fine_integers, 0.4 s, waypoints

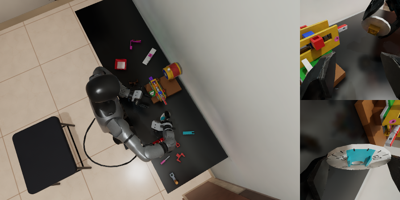R 270 -158 82, 28 69 -67, 42 54 73, 76. L 219 -32 107, 70 -67 -25, -69 -72 0, 60. Camera 87 -322 1257, 12 25 -96, 90 -44 0
27003,-15835,8177,7892,26813,12396,7574,21866,-3226,10731,20225,-8123,15603,5977

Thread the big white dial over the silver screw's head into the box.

28987,-14348,9431,11429,25076,16271,3521,21850,-3234,10721,20204,-8140,15607,6012
